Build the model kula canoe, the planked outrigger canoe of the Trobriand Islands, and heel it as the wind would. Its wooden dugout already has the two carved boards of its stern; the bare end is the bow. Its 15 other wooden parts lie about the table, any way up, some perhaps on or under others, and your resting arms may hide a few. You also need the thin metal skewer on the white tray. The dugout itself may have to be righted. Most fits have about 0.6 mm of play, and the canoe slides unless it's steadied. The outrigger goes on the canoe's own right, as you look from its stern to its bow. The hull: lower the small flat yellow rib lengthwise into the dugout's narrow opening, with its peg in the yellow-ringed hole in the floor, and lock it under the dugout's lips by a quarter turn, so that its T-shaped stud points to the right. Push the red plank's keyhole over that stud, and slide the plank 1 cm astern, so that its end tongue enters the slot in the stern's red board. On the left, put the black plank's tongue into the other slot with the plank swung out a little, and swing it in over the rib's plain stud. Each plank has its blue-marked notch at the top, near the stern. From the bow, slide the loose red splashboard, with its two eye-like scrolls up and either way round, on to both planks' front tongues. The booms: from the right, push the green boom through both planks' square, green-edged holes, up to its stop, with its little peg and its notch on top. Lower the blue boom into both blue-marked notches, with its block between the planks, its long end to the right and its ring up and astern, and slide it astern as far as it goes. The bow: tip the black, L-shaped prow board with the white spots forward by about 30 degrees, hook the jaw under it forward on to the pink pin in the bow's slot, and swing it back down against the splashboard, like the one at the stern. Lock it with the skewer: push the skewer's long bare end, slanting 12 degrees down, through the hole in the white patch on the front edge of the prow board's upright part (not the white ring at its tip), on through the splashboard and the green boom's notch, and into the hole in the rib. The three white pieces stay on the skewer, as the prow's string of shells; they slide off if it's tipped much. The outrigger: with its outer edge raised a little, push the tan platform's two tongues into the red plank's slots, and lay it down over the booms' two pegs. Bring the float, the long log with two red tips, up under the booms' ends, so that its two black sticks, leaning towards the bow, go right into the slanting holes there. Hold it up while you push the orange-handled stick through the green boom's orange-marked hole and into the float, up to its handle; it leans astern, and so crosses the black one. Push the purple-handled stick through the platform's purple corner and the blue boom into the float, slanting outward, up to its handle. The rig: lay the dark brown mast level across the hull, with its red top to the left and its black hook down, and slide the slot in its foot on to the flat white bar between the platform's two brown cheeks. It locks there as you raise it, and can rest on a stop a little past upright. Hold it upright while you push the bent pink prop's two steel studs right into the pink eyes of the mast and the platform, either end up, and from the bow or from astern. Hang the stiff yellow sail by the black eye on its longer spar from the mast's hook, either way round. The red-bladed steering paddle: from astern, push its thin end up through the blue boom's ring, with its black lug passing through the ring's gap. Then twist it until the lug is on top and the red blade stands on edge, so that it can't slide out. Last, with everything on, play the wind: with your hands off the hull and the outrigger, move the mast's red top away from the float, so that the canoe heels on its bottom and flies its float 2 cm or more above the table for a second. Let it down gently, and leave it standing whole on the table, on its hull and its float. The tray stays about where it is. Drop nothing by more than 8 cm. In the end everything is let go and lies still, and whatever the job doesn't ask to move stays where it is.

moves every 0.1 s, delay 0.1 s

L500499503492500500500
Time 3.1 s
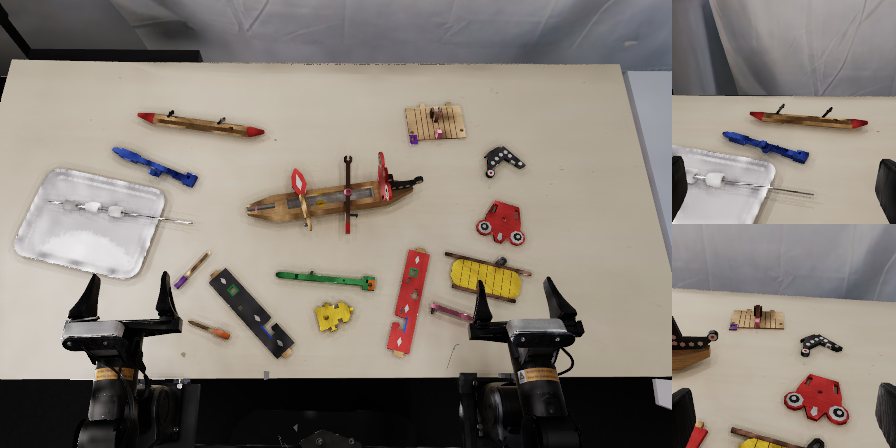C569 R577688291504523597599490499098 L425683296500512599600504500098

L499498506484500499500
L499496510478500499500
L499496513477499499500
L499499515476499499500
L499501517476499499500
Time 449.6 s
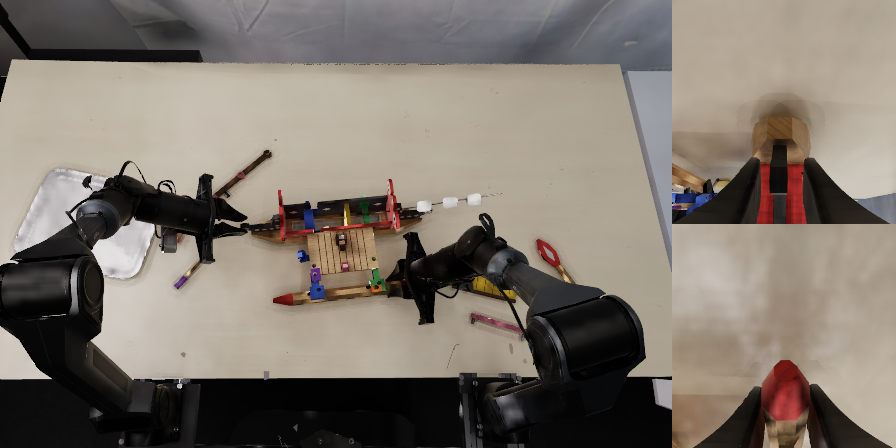C569 R533725298452587491514497401022 L461720325569572512489495599020

L461501502511504518500
L459505505513504520500
L458504506514504521500
L457504505514505522500
L457501505514505522500
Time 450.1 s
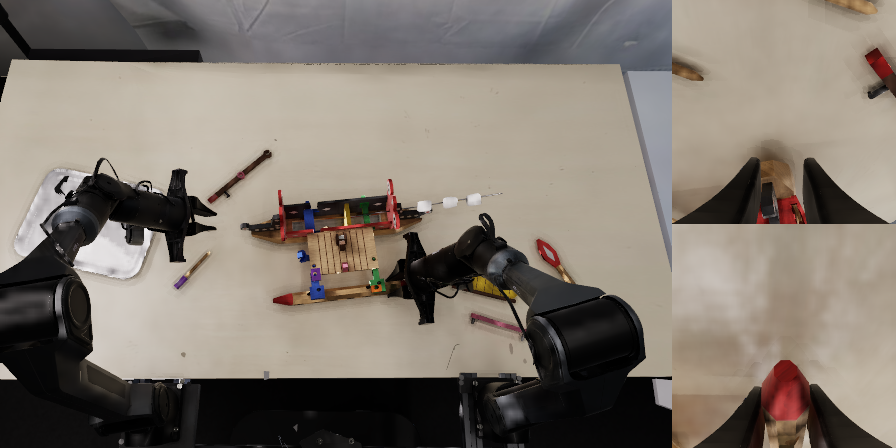C569 R533725298452587491514497401022 L446720327551583521497477597020

L457499506514505522500
L457496507513506522500
L457494507513506522500
L457491508514506522500
L458489508514506522500
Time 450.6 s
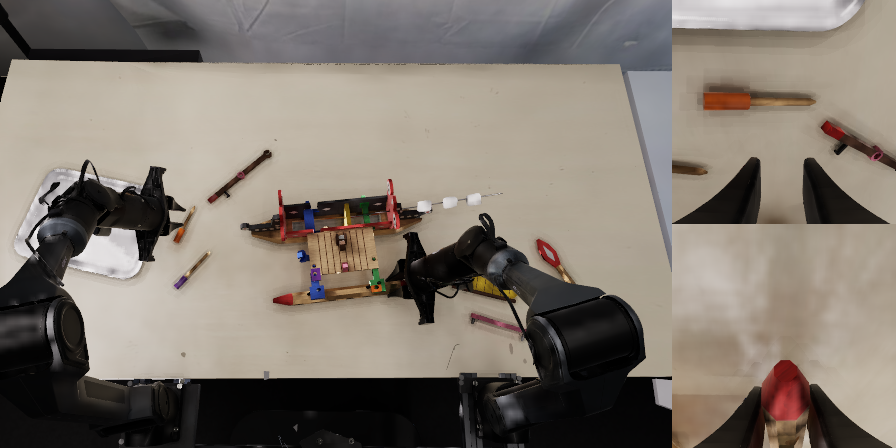C569 R533725298452587491514497401022 L429719330528590533514462591020

L459486508514506522500
L460484508514507522500
L461481508513507522500
L462479509513507522500
L464476509513507522500
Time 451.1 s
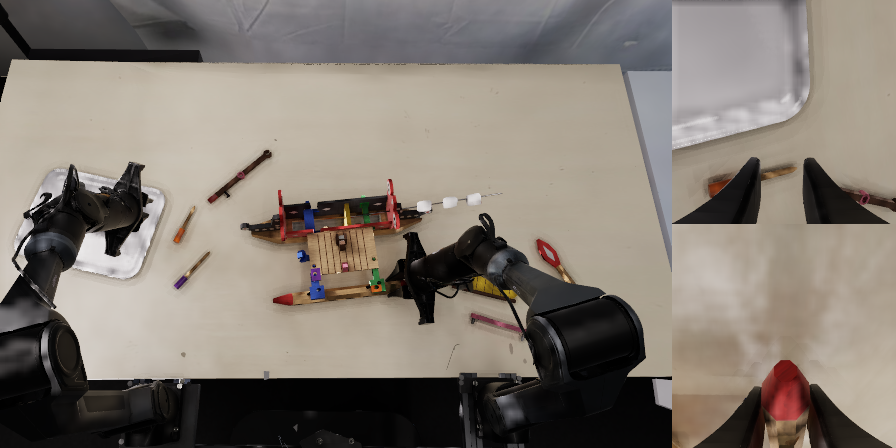C569 R533725298452587491514497401022 L414713335507587548533452581020

L465474508513508523500
L467473507513508523500
L469472507513508523500
L471474506512509523505
L473476505511510523505
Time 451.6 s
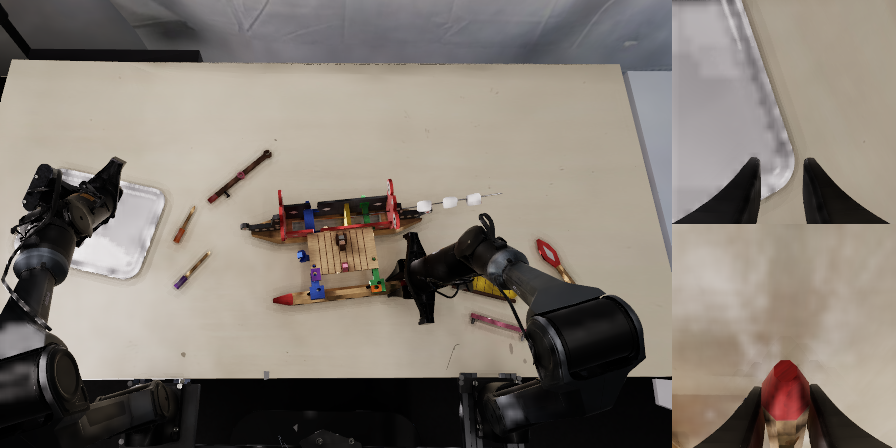C569 R533725298452587491514497401022 L402703338490577562555452568021

L476481503509511524500
L479485502507512524500
L483493501505513523500
L486500500503514523500
L491508498501516521500
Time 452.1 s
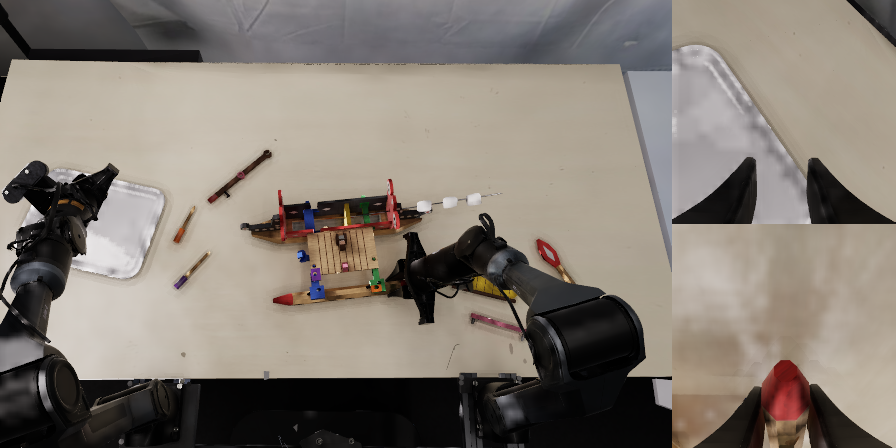C569 R533725298452587491514497401022 L394698340479567572578467554024

L495515497499517520500
L501521495498519518500
L506524494497521516500
L513524493498522514500
L518525492498522512500
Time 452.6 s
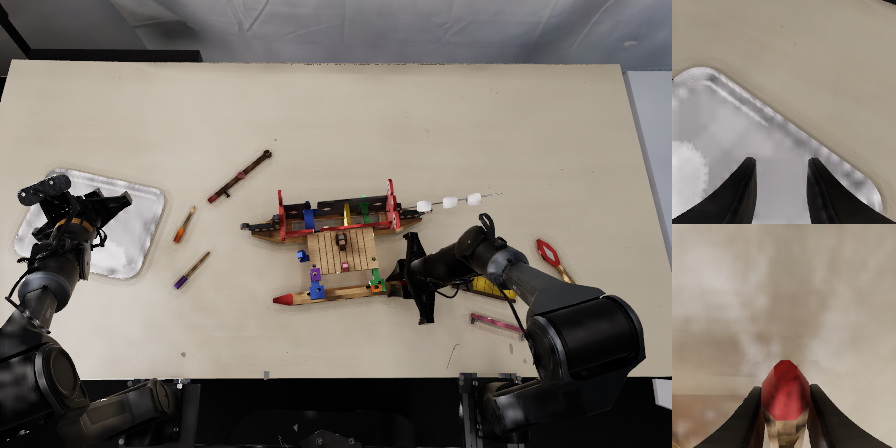C569 R533725298452587491514497401022 L394705338482564575594490531024

L523524490499523509500
L526524488499524508500
L531522486499525506500
L535521484499525504500
L526514489500518503500
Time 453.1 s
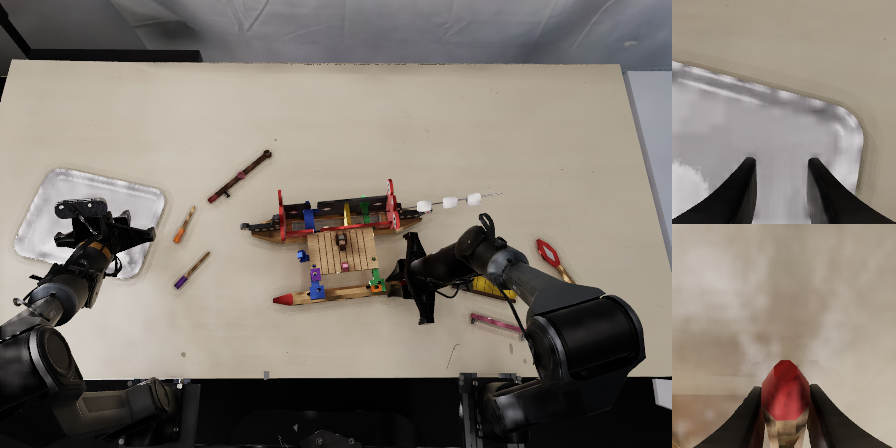C569 R533725298452587491514497401022 L405715334499565576600501500024

L527512487501517501500
L527511486501516499500
L528511485501516499500
L526509486501515498500
L522506488501512498500
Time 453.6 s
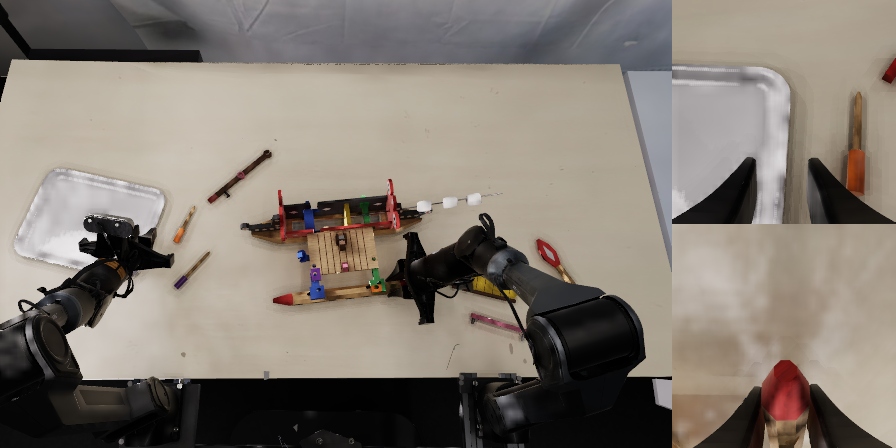C569 R533725298452587491514497401022 L416721328516566574597501477024

L518503490501510498500
L516502491501508498500
L513502492501506498500
L512503493500506498500
L510503494500505498500
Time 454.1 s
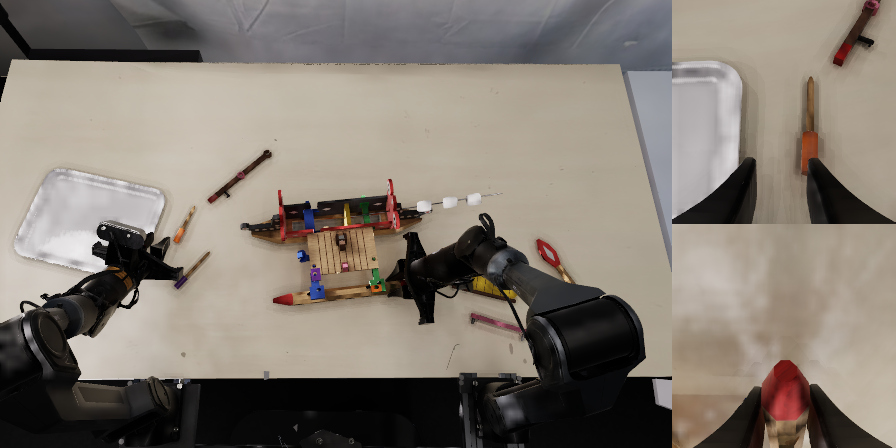C569 R533725298452587491514497401022 L423722325525565572594500467024

L510502494500505498500
L511502493501505498500
L508501494501504499500
L506501496
L504500498
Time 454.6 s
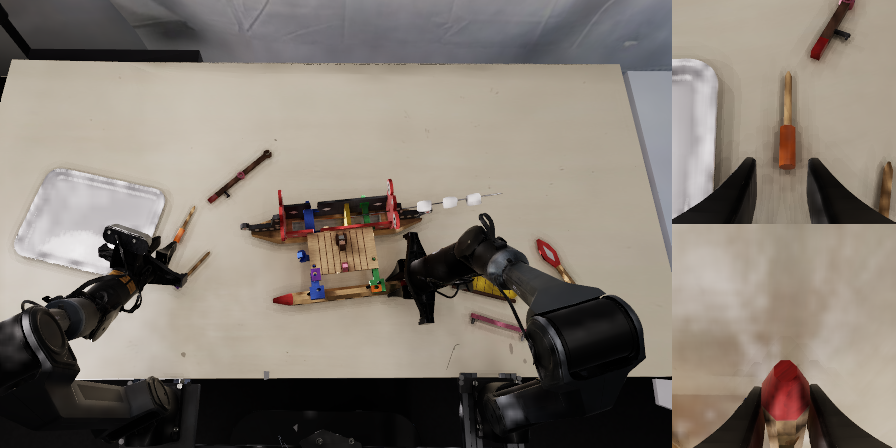C569 R533725298452587491514497401022 L426723324530564571592499462024

L503500498
L503500498
L503500498
L502500498
hold
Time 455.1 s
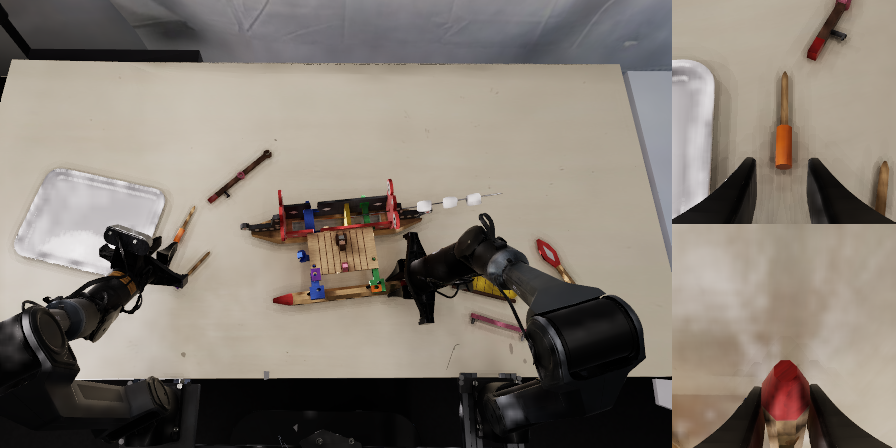C569 R533725298452587491514497401022 L426722323530564571592499461024

hold
hold
hold
hold
L503508508
L506515517
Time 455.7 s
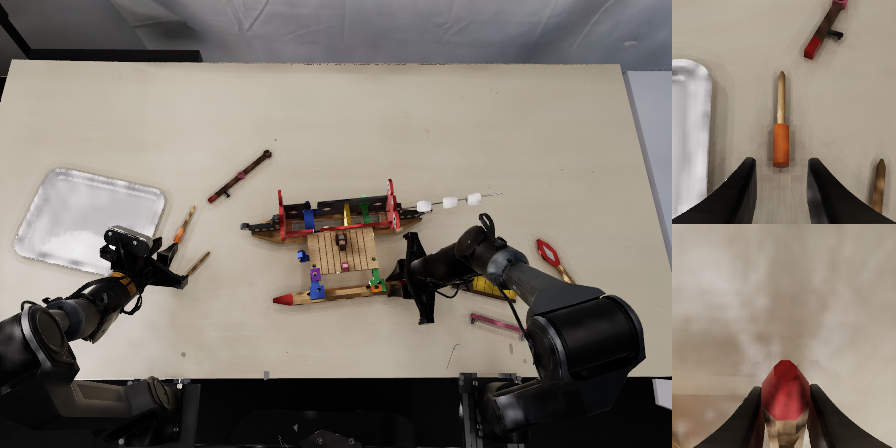C569 R533725298452587491514497401022 L427723323531564570592498461024

L504511516
L501507519502498501500
L501506519502498500500
L501506518
L501503516
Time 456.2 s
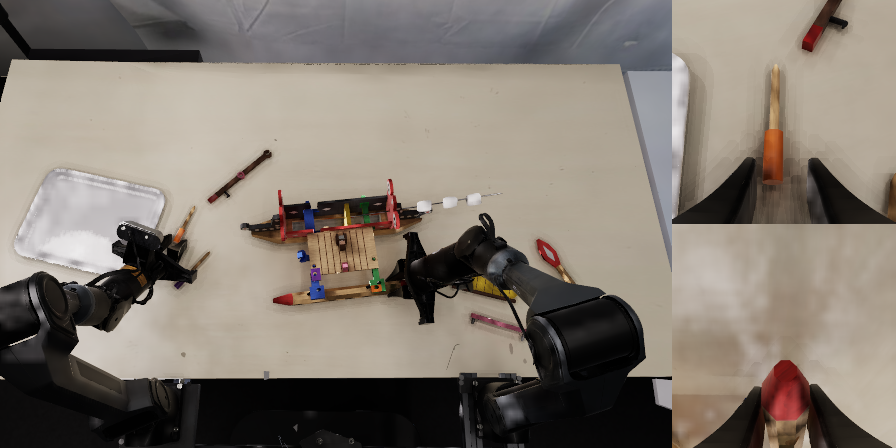C569 R533725298452587491514497401022 L429729327532565569592497461024

L500500512
L499498509
L498497507
L498497506
L498497506
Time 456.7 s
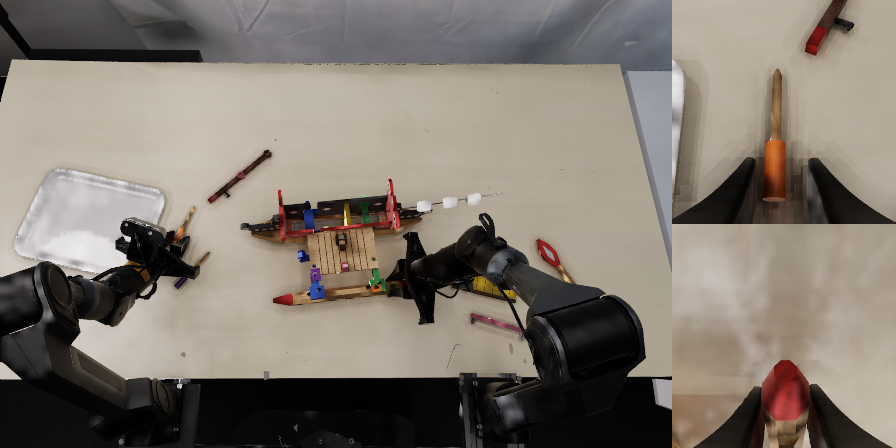C569 R533725298452587491514497401022 L429730329532565569592497461024

L499498505
L500499503501499501476
L500499501501500501476
L500500500500500500490
L500500500500500500491
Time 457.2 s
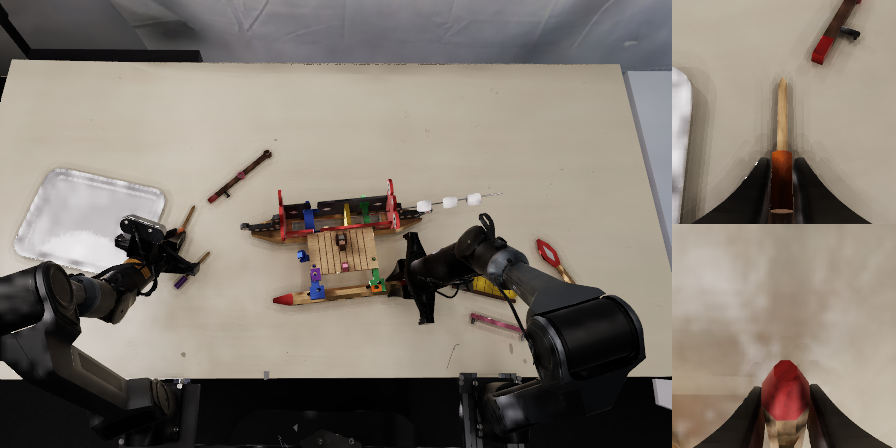C569 R533725298452587491514497401022 L429730331531564571592498462010

L500500500500500500491
L500500500500500500491
L500488499
L500476499
L500480499
L500491498
L500498498
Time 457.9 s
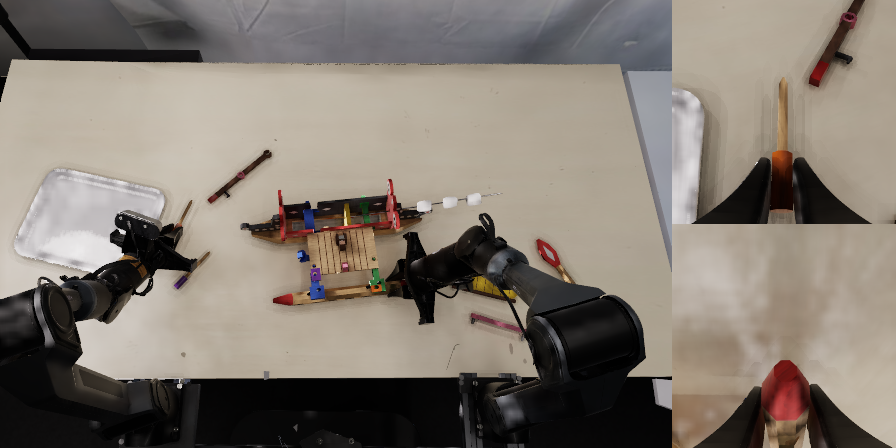C569 R533725298452587491514497401022 L429724331531563572592498462010

hold
hold
hold
hold
hold
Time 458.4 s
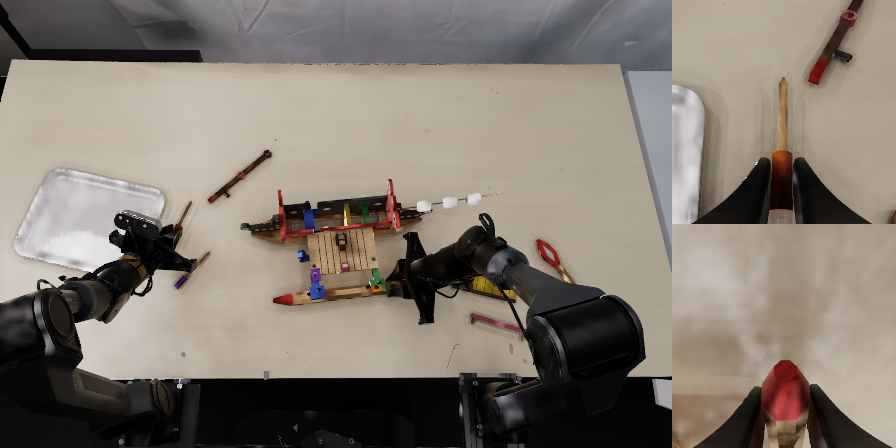C569 R533725298452587491514497401022 L429724330530564571592498462010

hold
L505494508502505506491
L510488516504510512491
L514482522506513516491
L517480523507515518491
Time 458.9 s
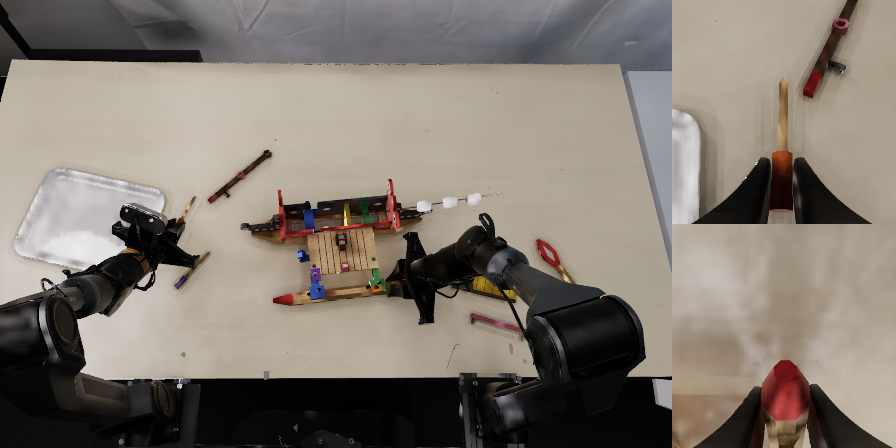C569 R533725298452587491514497401022 L431721334530564570590506456010

L520476523508515518491
L522474522508514518491
L525470521509514518491
L527467520510513518491
L531462519511513517491
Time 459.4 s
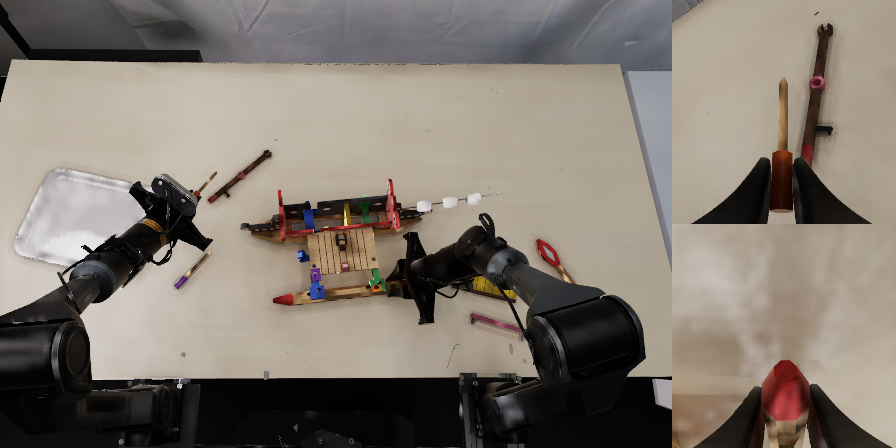C569 R533725298452587491514497401022 L442710344530563571573533440010

L533459517511512516491
L536454513512512515491
L539451510512511514491
L541450505512511513491
L541450500512510512491
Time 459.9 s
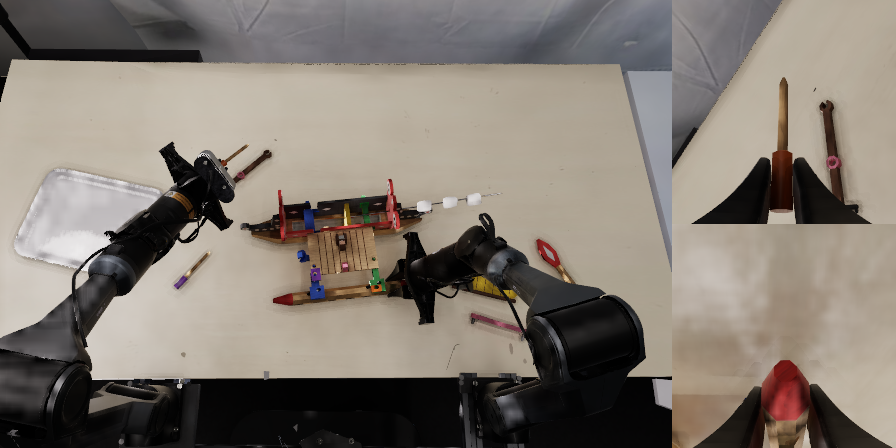C569 R533725298452587491514497401022 L459691350531557576549559435010

L543454494511511512491
L546458489509511513491
L544472485506511513491
L540485482503510514491
L535493483501509514491
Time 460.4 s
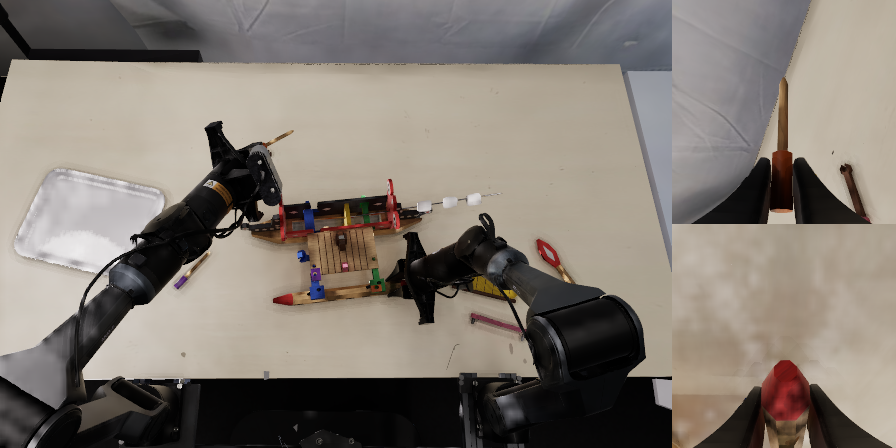C569 R533725298452587491514497401022 L480673346536553577526574438010

L532504481499509515491
L531513480497509515491
L526518482496507513491
L525522481495507514491
L525524478495508515491
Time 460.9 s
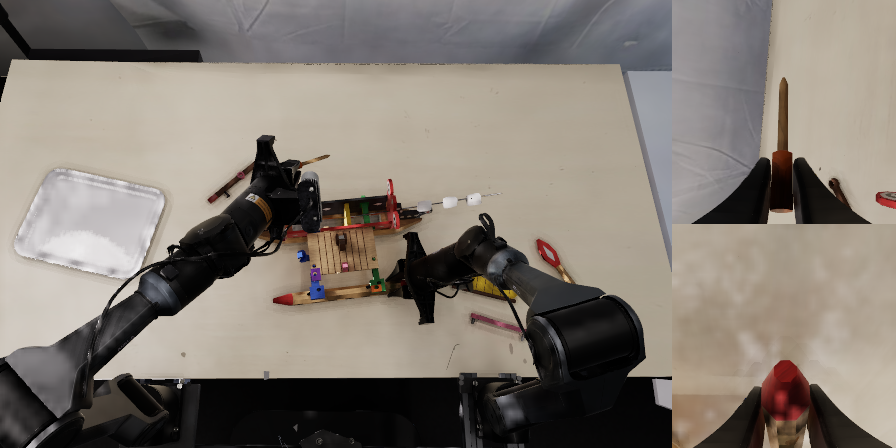C569 R533725298452587491514497401022 L494675337535560572502576436010

L522522480495507514491
L521523478495508514491
L521523475496509515491
L518521478496508514491
L518521475496508515491
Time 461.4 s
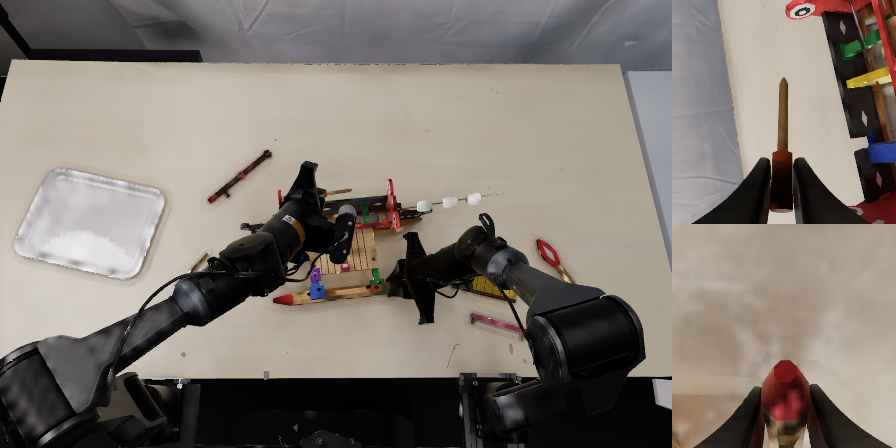C569 R533725298452587491514497401022 L504682327531569565479572433010

L518521472496508516491
L515519475497507514491
L513519473497508514491
L513520469498509516491
L511518474498508514491
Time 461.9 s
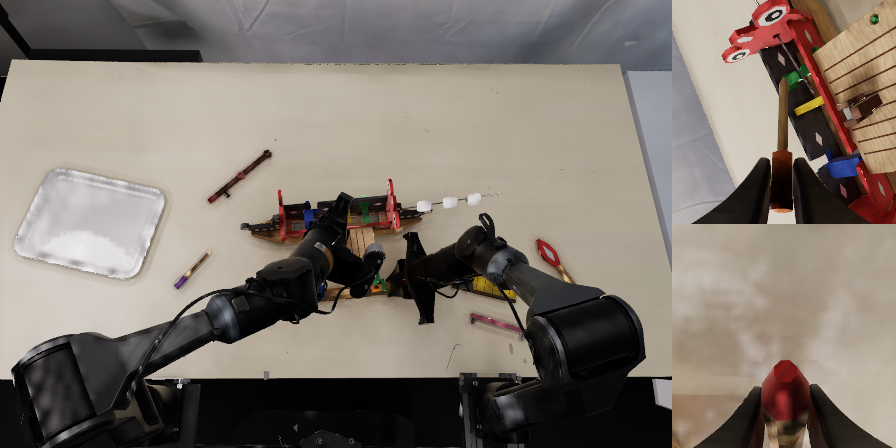C569 R533725298452587491514497401022 L512689316525576559458564435010

L509517473498508514491
L508516474498508514491
L507515474499508514491
L504513482499505510491
L502511485499504509491
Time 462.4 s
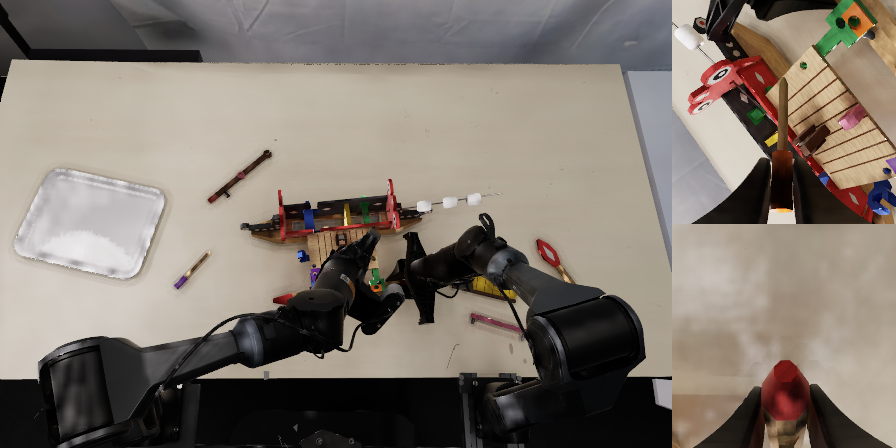C569 R533725298452587491514497401022 L517694305519580556440555442010

L501510486499503508491
L501510486499504508491
L501509488499503508491
L500509490499503507491
L500508490499502506491
